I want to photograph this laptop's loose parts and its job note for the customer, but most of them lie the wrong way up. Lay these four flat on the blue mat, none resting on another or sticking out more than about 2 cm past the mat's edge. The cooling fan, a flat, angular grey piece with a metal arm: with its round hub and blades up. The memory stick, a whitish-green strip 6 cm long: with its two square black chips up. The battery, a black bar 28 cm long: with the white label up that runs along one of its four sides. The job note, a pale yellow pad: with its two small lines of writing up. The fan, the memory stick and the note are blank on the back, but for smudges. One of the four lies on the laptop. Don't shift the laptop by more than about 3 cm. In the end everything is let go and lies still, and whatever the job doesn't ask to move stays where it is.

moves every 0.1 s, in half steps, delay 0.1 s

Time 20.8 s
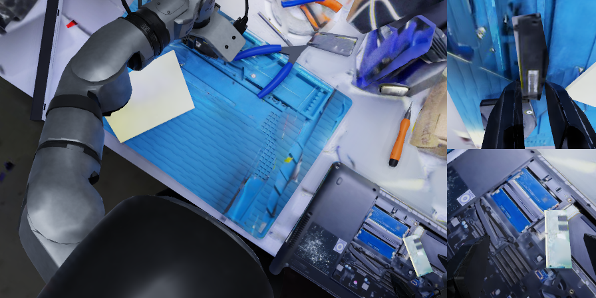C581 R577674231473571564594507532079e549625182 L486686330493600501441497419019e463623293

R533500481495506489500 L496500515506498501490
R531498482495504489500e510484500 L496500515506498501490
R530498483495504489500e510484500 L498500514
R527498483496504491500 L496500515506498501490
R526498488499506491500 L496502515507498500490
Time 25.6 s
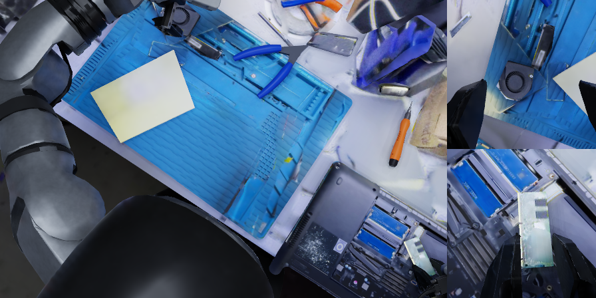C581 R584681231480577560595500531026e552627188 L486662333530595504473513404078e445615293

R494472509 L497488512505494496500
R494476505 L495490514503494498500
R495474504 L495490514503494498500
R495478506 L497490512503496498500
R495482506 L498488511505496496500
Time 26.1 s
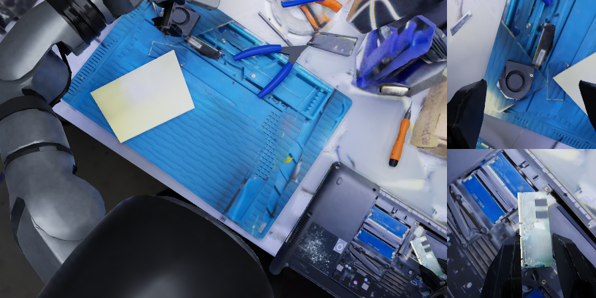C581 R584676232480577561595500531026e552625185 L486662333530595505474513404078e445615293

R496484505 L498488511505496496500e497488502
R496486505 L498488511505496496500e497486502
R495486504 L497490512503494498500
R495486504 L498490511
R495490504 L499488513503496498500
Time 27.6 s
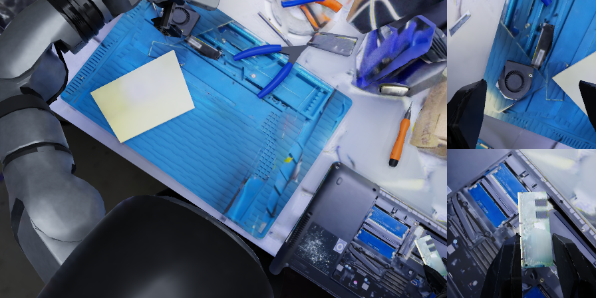C581 R583672232480576561595500531026e552623184 L486662333530595504474512404078e444614293

L499486513505496496500
L499488513505496496500
L499488513505496496500
L498488514505496496500
L498488514505496496500
R473502514500496500490 L488492511505484494500
R448504530500492500490 L478498511506474491500
R430506543501488502490 L474500509506466488500
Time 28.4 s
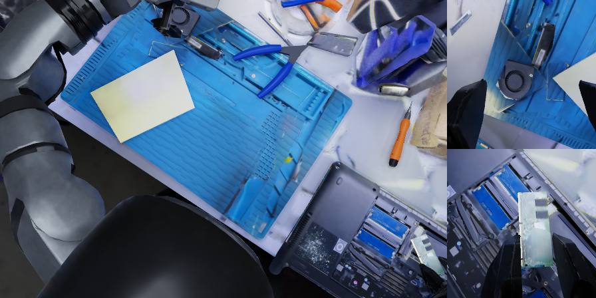C581 R581672233478576561594500533025e552623183 L485663333530595506477513404078e443614293

R452504532501492502490 L484492512506476491500
R448508530500492503490 L484492512507474490500
R441510535498492501490 L479494512507472490500
R427510543501488502490 L470498510507466490500
R423510541498488501490 L471496511509464489500
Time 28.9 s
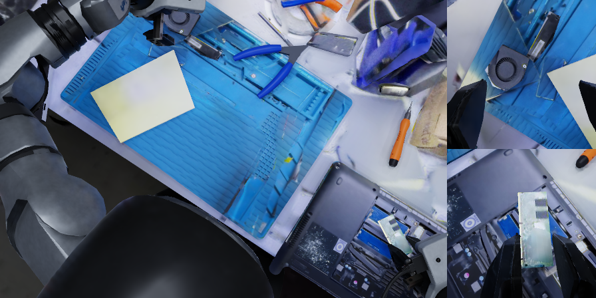C581 R568673242473576560592501540025e550624181 L480666332533594512496515401078e438615290

R423510541498486501490 L470496510508464487500
R425510542499486498490 L469494512508464487500
R425512542499486498490 L468492514509464489500
R423514541499486498490 L468492514511466487500
R423512541499486498490e495536531 L464492511509466489500
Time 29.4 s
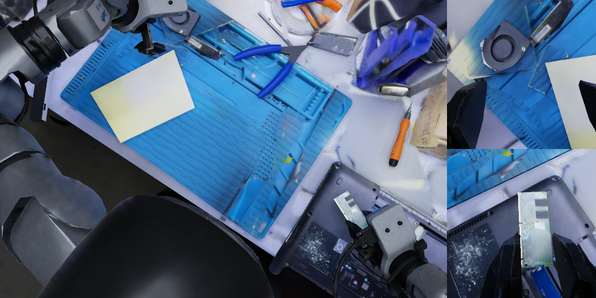C581 R552673251467575558587501548025e550627184 L473669330534591522520515403078e431616285

R422514539497484500490 L465490513511464487500
R425512540499484498490 L463488514512464489500
R425514537498484497490 L463488514512464489500
R449510522498490497490 L473484517510476493500
R448510523498488497490 L473484517510476493500
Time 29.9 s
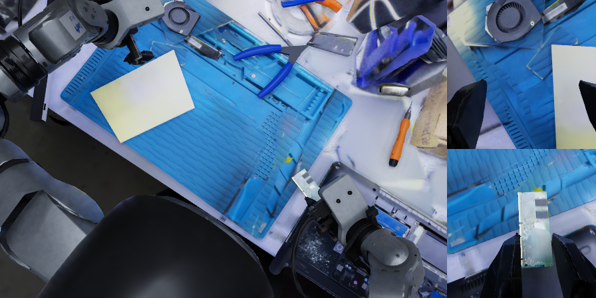C581 R537675261460574554582502557025e549634192 L466672328534589531543515411078e425618280

R440510529499486498490 L467490512510472493500
R425510542500484497490 L456496507509466491500e479522468
R422512539500484497490 L457494509509466491500e483526466
R424512538499482496490 L452490512511466492500
R424514535499482496490 L446488517514466495500
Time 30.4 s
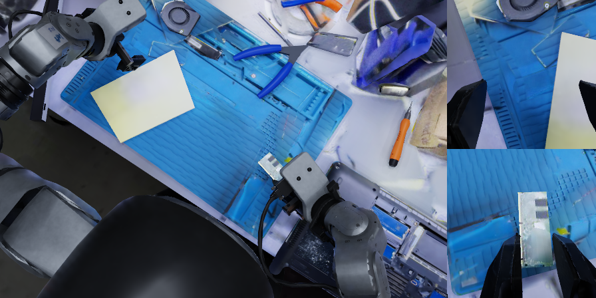C581 R523676269455574550576502565025e548639203 L459674326532587539560513421078e422621274

R424514538499482496490 L447492509510466493500
R424514538499482496490 L446492507510466493500
R425514540499482496490 L445492506510466493500
R450512524499488496490 L460490509509476496500
R455524520501488494490 L449492505508470494500
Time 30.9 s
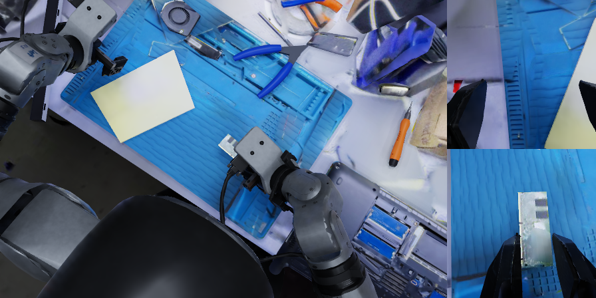C581 R507678277450574544568502574025e543642216 L450675325527583548577511437078e419626265

R452532525504486495490 L432500498507462493500
R459542525505488496490 L415502492507452490500
R478548514505492496490 L412498495509452491500
R489530505505494496490 L413498492509454491500
R488512504503494498490 L418498493508460494500
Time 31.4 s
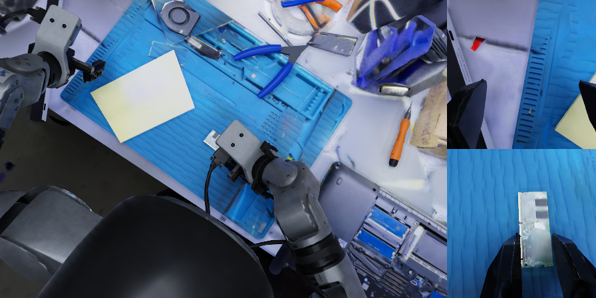C581 R502686280449576541565502576025e539644221 L438678322519581556592505461078e418630256

R486498505503494498490 L426494497508466497500
R486498505503494498490 L435496495506472498500
R488498504503496498490 L444496494504476499500
R487498502503496498490 L451498494503480500500
R485498503503496498490 L458496496503484500500
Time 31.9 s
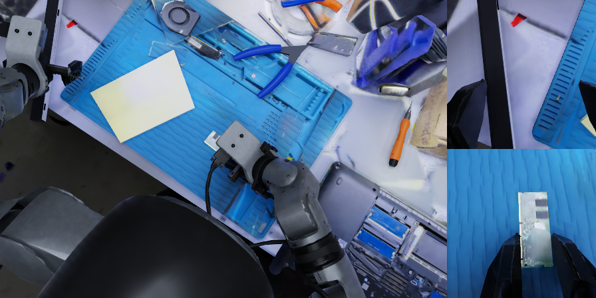C581 R502687280449575541564502577025e539644220 L427679320512578561598500481078e418632249

R488498504503496498490 L460496497501486502500
R485498503503496498490 L464496494501488502500
R487498502503496498490 L466496495501488502500
R487498502503496498490 L468498494501488502500
R487498502503496498490 L469496495501490502500
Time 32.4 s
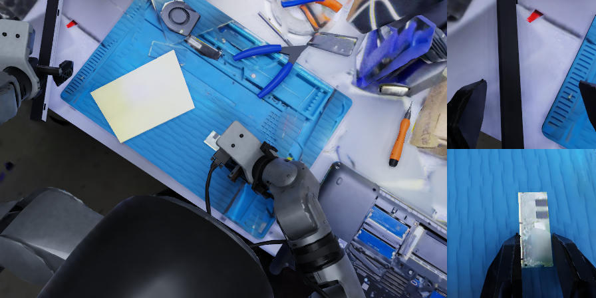C581 R502687280449575541564502577025e539644220 L423679319509577563599499488078e418632248

R487498502503496498490 L468496496501490504500
R487498502503494498490 L470496497501492504500
R490498503503494498490 L475496496501492504500
R494498502 L478496496501494504500
R494498502 L479494498501496504500
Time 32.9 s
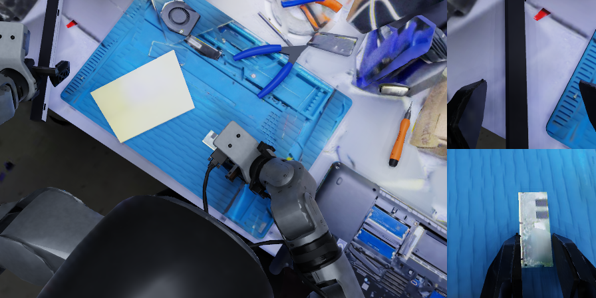C581 R501687281449576541564501577025e538644221 L422679319508577563600498491078e418633247

R494498502 L480494497
R494498502 L479494498
R494498502 L479494498501496504500
R494498502 L479494498501496504500
R496498501 L479494498501496504500
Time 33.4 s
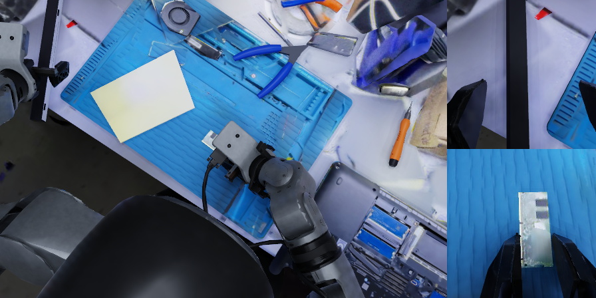C581 R501687281449576541563500577025e538644221 L422679319507577563600498491078e418632247

R496498501 L479494498501496504500
R497498502 L479494498499496506500
R497498502 L479494498499496506500
R496498501 L484496499
R497498502 L486498498
R497498502 L487496499
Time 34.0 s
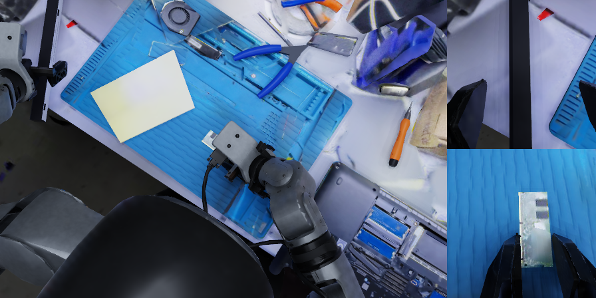C581 R501687281449576541563500578025e538644221 L421679319507577563600498491078e418632247

R496498501 L487496499
R497498502 L487496499
R497498502 L487496499
R496498501 L487496499
R497498502 L487496499
R497498502 L490498500
R497498502 L494498499
R497498502
R497498502
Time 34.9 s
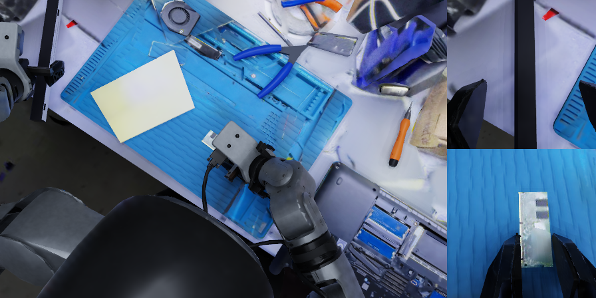C581 R501687281449576541563500578025e538644221 L419679319505577563600499492078e418632247

hold
hold
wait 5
R500500500500502500520 L497514510500500500463
R500500500500502500520 L496528518497500500463
R503482498500500500519 L493542525496500501476
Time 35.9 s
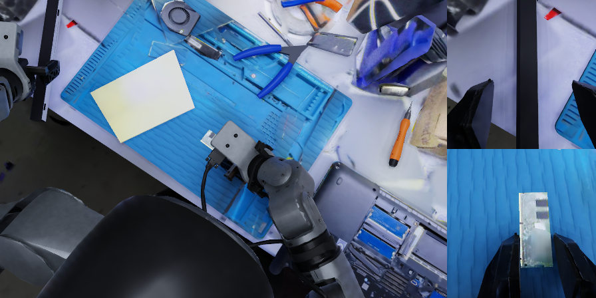C581 R501687281449576541563500578028e538644221 L419679319505578563600500493066e418632247

R506468495500500500506 L490544527495500504494
R513448491500502500535 L491536519
R518438484498502501533 L494526509
R519448491504490495520 L497518507
R514464502508476487500 L500514510
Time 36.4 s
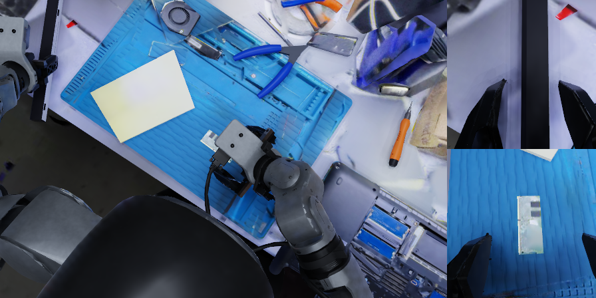C581 R503679280450576542562497578078e541642221 L418686324505579561600499494043e420634254

R514478509509470481500 L500510507
R513484508510468480500 L500506503
R521490509511470477500 L502502503501502502460
R521490509512468476500 L502502503500502500460
R523490511512468476500 L502502503500502500471
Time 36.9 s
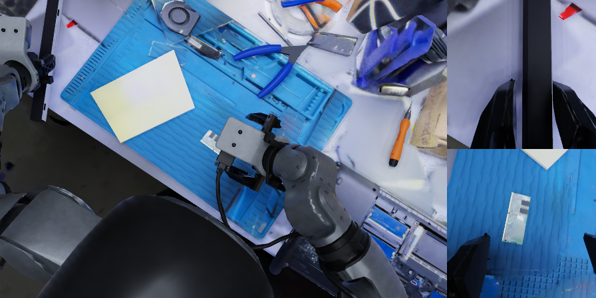C581 R506673282452579537541483590079e548635226 L418688324505579561600499493025e420634255

R525490511511470475500 L500502503500500503478
R524492512512474476500 L501484502500500503478
R523494511512478479500 L501468502500500503478
R519494509510482483500 L504458505
R516494508506490488500 L504466509
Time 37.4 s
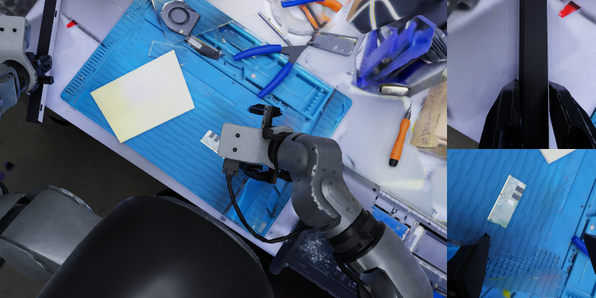C581 R510671284457584534516470594079e551630230 L418686323504581559600500494022e420633254

R514496509506492491500 L505470511
R514496509504494492500 L504474509
R517494510506494491500 L503474508
R514494509504496492500 L503476508
R514496509504496492500 L503478508
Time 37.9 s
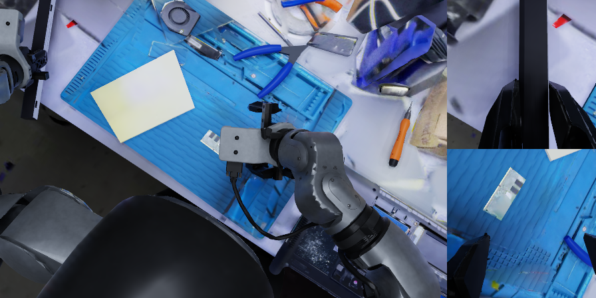C581 R511670285460585534506466594079e552627231 L418681324504580559600500494022e418632254

R511494509505498494500 L501480509
R513494508504498495500 L501480509
R514494509504498495500 L501480509
R511494509504498495500 L503482508
R511496509 L503486508
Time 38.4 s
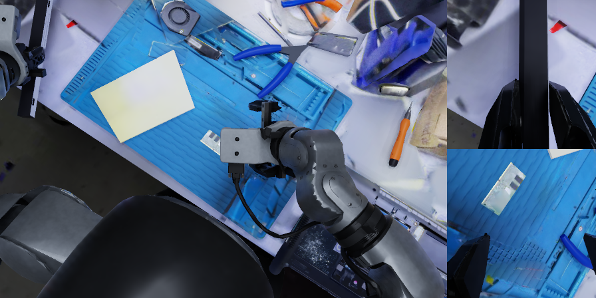C581 R511669286461586533501464593079e553626231 L418678324504580560600500493022e418631254

R512496506 L503490508
R510496507 L501492509
R510496507 L501492509
R510496507 L501494509
R509496509 L500494507
R509496509 L500494507
R510496507 L500494507
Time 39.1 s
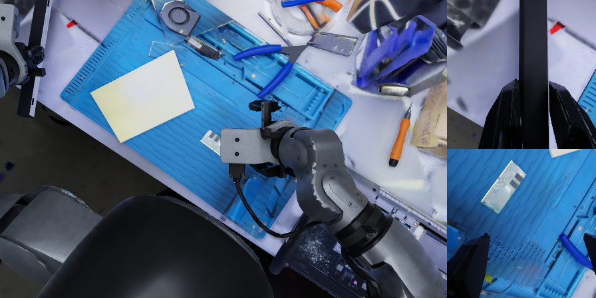C581 R512670286462586533500464593079e553626231 L418677324504580560600500493022e418630254

R510494507 L500494507
R510494507 L500494507
R509494509 L500494507
R509494509 L500494507
R509494509 L500494507
R509496509 L500494507
R507496507 L499496506
R507496507 L500498503
R507494507 L500498503
R506496505 L500498503
R506496505 L501498502
R506494505
R506496505
R506496505
R507492507504496495461 L531496492499510488490
R509490509504490492461 L561494485495516476490
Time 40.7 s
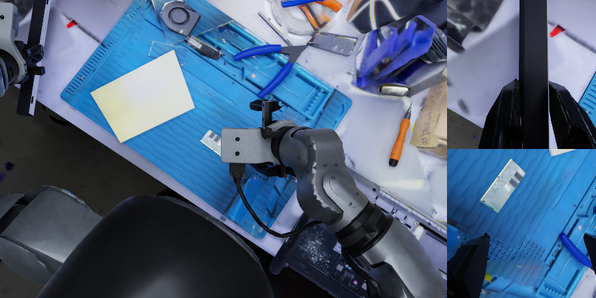C581 R512669286462586533499464593073e553626232 L418677324505580560600500493022e418630254

R509490506504490492474 L563496484495516476490
R511494505504490492493 L566498479492516476490
R511494505506490491500 L574496476493518473490
R507492507506490491500 L566498479492516476490
R510494507506490491500 L568498478491518474490
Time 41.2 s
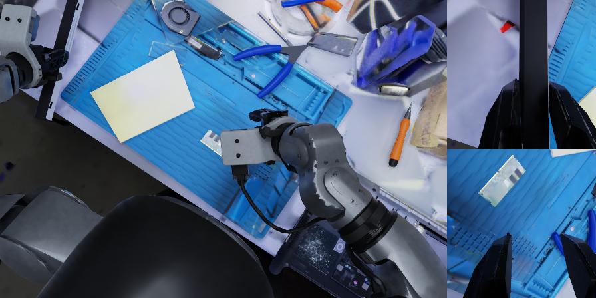C581 R512668287464587533489461591041e554624233 L432675321525579556597483481022e417630254

R511494509506490491500 L576498475490520473490
R510496507504492492500 L572498477491518474490
R510496507506492491500 L575496478491518474490
R511494509507490490500 L580498474489520471490
R511494509506490491500 L573500474488518474490
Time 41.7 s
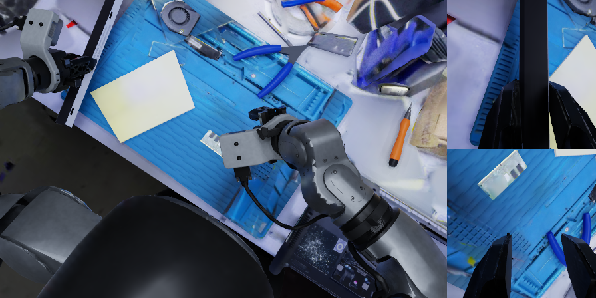C581 R513667287466588533478459588041e554622234 L445674317544576548590467471022e418631254

R511494509506490491500 L574498473488518474490
R511496509506490491500 L581498468487520472490
R511496509506492491500 L576498469488520474490
R513496511507492490500 L576498469488520474490
R513494511507492490500 L583498467487520472490
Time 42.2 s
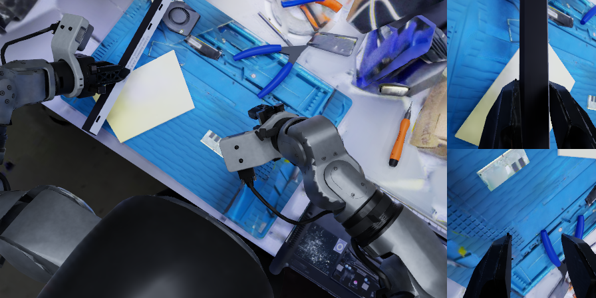C581 R513666288469589533468457584041e554620235 L460674312561570536578451463022e420634257

R511494512509492491500 L578496468487518472490
R511494512509492491500 L579496465486520473490
R509494513509492491500 L583496462486522473490
R509492513509492491500 L580494464486520473490
R508492514509492491500 L581494461486520473490
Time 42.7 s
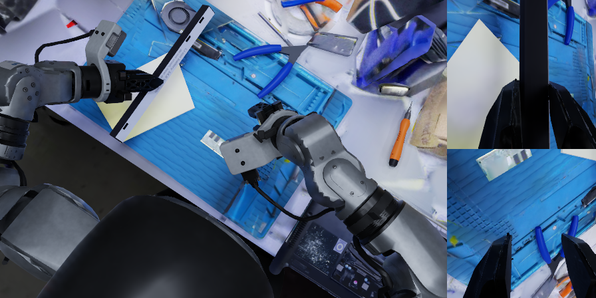C581 R514666289472589535458456579041e555619236 L475673307576561522564436457022e424637260

R506492515509492491500 L584494459484522472490
R508492514509492491500 L581492461486520473490
R505492514510492493500 L580494457484522475490
R503492515510492493500 L581492458484522475490
R505490516510494493500 L581492456484522475490
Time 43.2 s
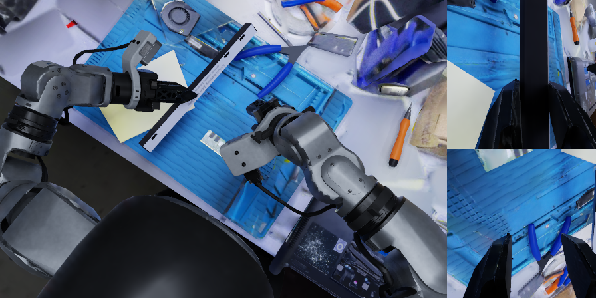C581 R514665291474589537449454573041e554618237 L490672301587549507547423456022e429641262

R505492514506496495500 L555494467490514483490
R504492512506496495500 L545496470491512487490
R503492510505498496500 L544492473492512486490
R504492512506498495500 L547490473492514486490
R503492510506498498500 L543492474493512487490
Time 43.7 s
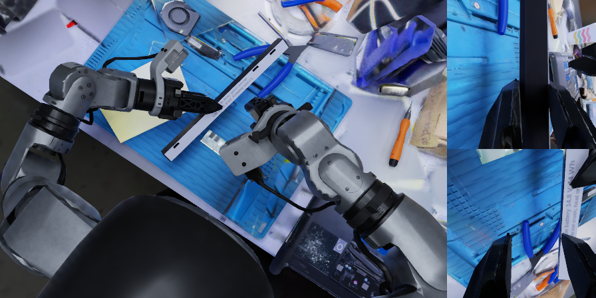C581 R514664292475589539443454569041e554617238 L500672296591541497536417458022e434644264

R504492509 L536492479495510489490
R504492509504500499500 L532490479495510489490
R505492511 L529490482495510489490
R505492511503500498500 L527490483496508491490
R504492509 L527490483496508491490
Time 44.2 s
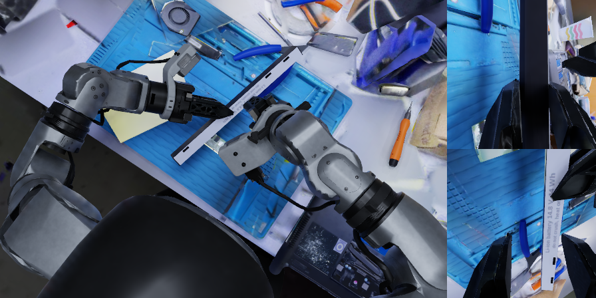C581 R513664293475588540441454566041e554617238 L504672293593537492531414459022e437645265

R506494508503500498500 L527488483496508491490
R506494508 L525490484496508491490
R506494508 L523490484497508492490
R506494508 L519490486497506492490
R506494508 L518488487497506492490
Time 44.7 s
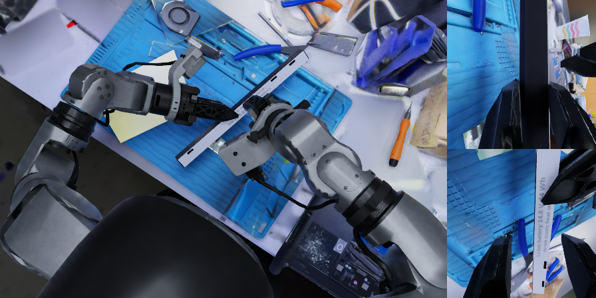C581 R513664293476588540440454565041e554616238 L506672292593535490529413460022e438645266

R506494508 L516488488498506494490
R506494508 L516488488498506494490
R506494508 L516490488498506494490
R505494506 L516488488498506494490
R502494506 L516488488498506494490
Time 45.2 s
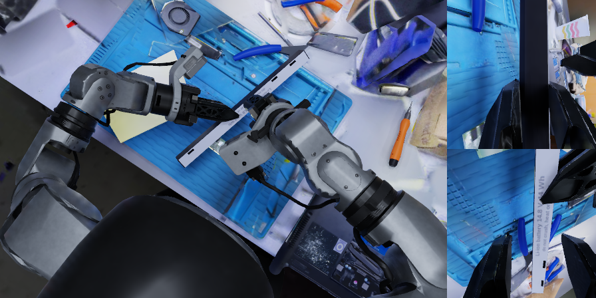C581 R513664293476588540440454565041e554616238 L506672292593535490529413460022e438646266

R501496504 L516488488497506492490
R502498503 L516488488499506491490
L516488488499506491490
L516488488498506494490
R501496502 L515490489498506494490
R501496502 L515490487498506494490
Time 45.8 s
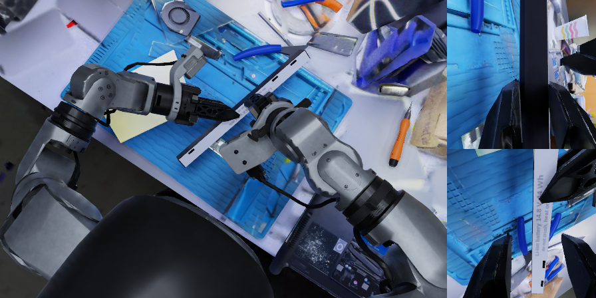C581 R514663293476588541440454566041e554616238 L506672292593535490528413460022e438646266

L516488488498504494490
L515488489498504494490
L515488489498506494490
L515486487497506492490
L515488487497506492490
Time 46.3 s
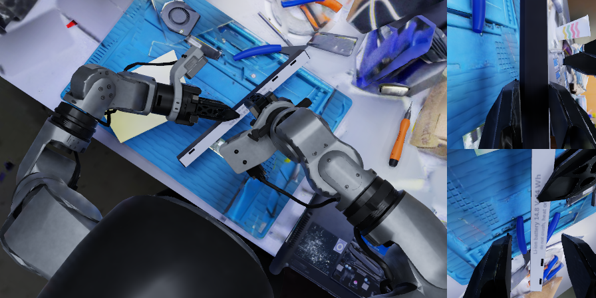C581 R514663294476588541440453565041e554616238 L507672292593535490529413459022e438646266

L515488487497506492490
R498514514503500500500 L515488487497506492490
R499524526506498501500 L513488488497506492490
R500524524506500501500 L515488489498506494490
R503528515 L515490489498506494490
R498526511501498502500 L515490489498506494490
R498526511 L513490488498504494490
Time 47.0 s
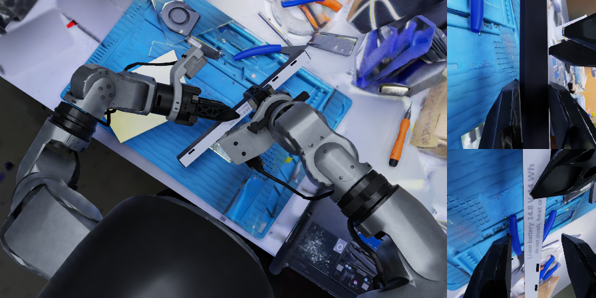C581 R513666298475586544441450563041e552617240 L507672292593535490528413460022e438646266

R500520507 L515488489498504494490
R498518504 L515488489498506494490
R497518502 L515488489497506492490
R497518502 L516486488497506492490
R497518502 L516488488498506494490
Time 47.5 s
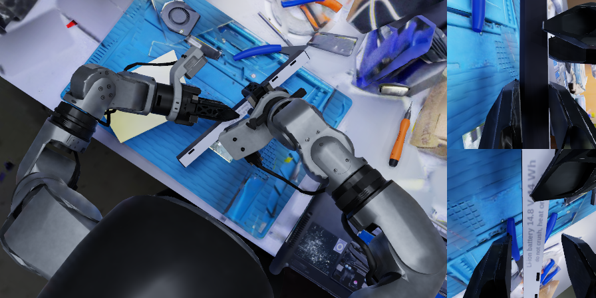C581 R513669300474586545441450563041e550619241 L506672292593535490528413460022e438646266

R497518502 L516488488498506494490
R497518502 L516486488500506493490
R497514500 L515486487500506493490
R499510498 L515486487500506493490
R499508496 L515488489498506494490
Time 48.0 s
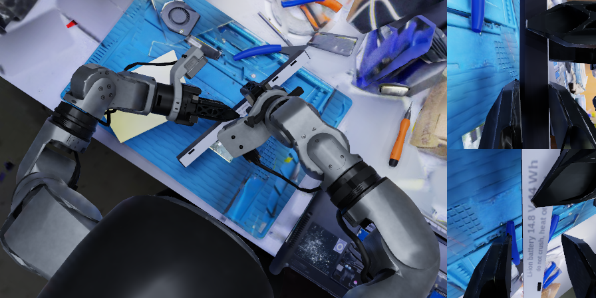C581 R512671301475586545441450563041e549620242 L507672292593535490528413459022e438646266

R499508496499500498460 L513490488497504492490
R499506496499500498460 L513490488497504492490
R498506497500500500474 L515488489498504494490
R496506495498500501483 L513488488498506494490
R496506495498500501483 L515488489498506494490
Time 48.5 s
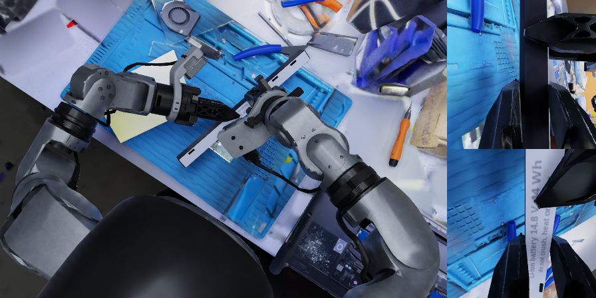C581 R512671301475586545440450563018e549620242 L506672292593535490528413460022e438646266

R498504497498500501483 L516488488497506492490
R496504495 L516488488497506492490
R496504495 L516488488498506494490
R498504497 L515488489498506494490
R496504498 L515488489498506494490
R496504498 L515488489498506494490
R496504498 L515488489498506494490
R498504497 L515488489498506494490
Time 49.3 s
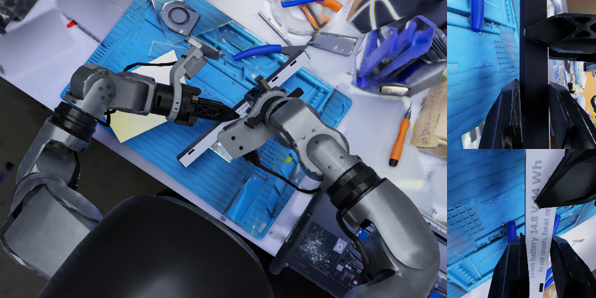C581 R513671301475586545440450563018e549620242 L507672292593535490528413460022e438646266

R495504496 L513488488498504494490
R495504496 L512490489498504494490
R495504496 L510490490498504494490
R493504497 L510490490498504494490
R492504496 L510490490498504494490
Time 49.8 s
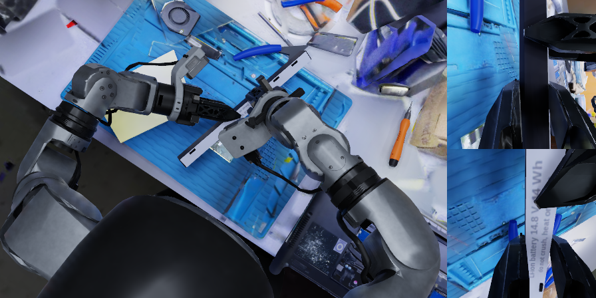C581 R513671301476586545441450563018e549620242 L507672292593535489528413460022e439646266

R492504496 L510490490498504494490
R493504497 L510490490498504494490
R493504497 L510490490498504494490
R493504497 L509490491498504494490
R493504497 L507490493498504494490
R493504497 L507490493498504494490
R493502497 L506490491498502494490
R493502497 L504490492
R493504497 L505490494
R492502499 L507490493499504496490
R492502499 L505490494
R493504497 L505490494
R493504497 L505490494499502496490
R493502497 L505490494498502494490
R493502497 L505490494499504496520
R492504499 L507490493498504494520
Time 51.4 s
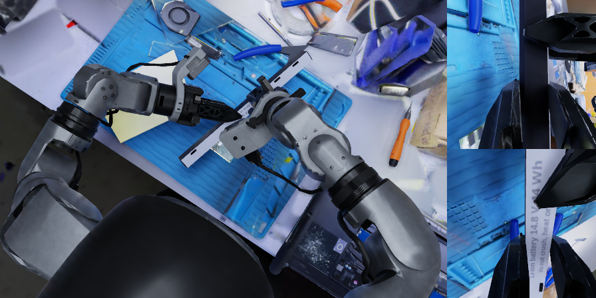C581 R513671301476586544440451563018e549620242 L507672292593535489528413460023e439646266

R492502499 L505490494499502496517
R492502499
R490500500
R490500500
R490500500
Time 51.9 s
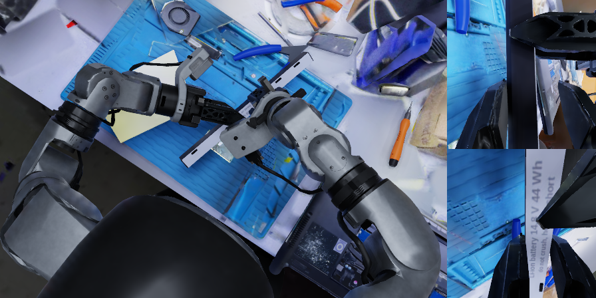C581 R514672301477587544441451564018e549620242 L509670291594533487525412459042e439646266

R490500500
R490500500
R490500500 L475494503498500501538
R490500500 L451486508500500500538
R512502476491494494490 L437490511501498504525
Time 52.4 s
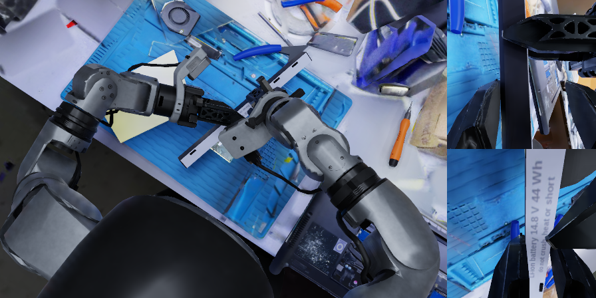C581 R513672301475586544440451563018e549620242 L507668291594530487522411460064e438645266

R541502455481492487490 L441492513502498506506
R547502446477490485490 L451492511
R531502455475490486490 L444490528511498509500
R522508462474490484490 L436488544521498512500
R524510468473492483490 L433490554527498513500
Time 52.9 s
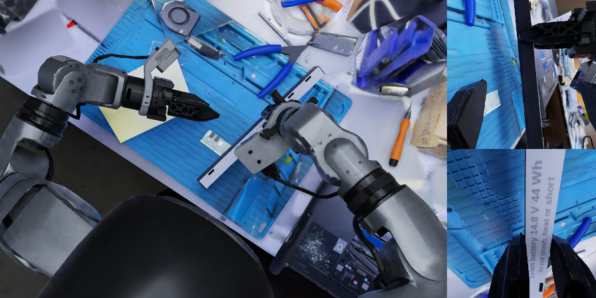C581 R520673293482593531433465565018e552617240 L496664293594530486522412458078e430640266

R524516475473494483490 L430494556529494516500
R520518480471494481490 L425494557530492518500
R518518484474496482490 L424494555530492518500
R519522489478498484490 L427492556530492518500
R517524493482500486490 L432496549525492517500
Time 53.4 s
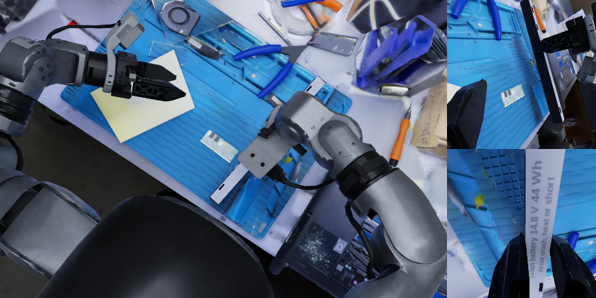C581 R523676288494599512426487566018e549615244 L483660302592538493527423442078e423631268

R514522495486500488490 L439496545522492516500
R512516496490500490490 L445498540521492515500
R515512497491500491490 L451500535518492514500
R510508497495500494490 L466502527514494512500
R509510499 L475504520508494511500
